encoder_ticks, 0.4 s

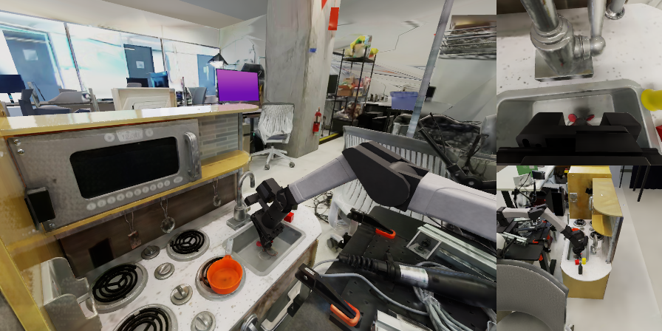R joints -4 176 132 -15 0 0, 588 -36 -33, 51 -3 -86, -5 -100 0, 20. Camera 228 402 481, 67 -64 -36, -69 -73 2
2008,4053,3554,1873,2045,2044,20

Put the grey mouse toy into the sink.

2008,4053,3554,1873,2045,2044,49
